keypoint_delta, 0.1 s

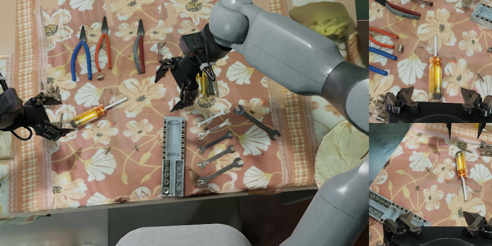R -51 1013 335, -48 84 -26, -47 0 88, 89. L -314 1073 297, 45 87 23, 46 -1 -89, 84. Camera 1167, 0 97 25, 100 0 0

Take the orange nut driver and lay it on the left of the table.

R500500500502500496498500504 L496490499503501498496500507
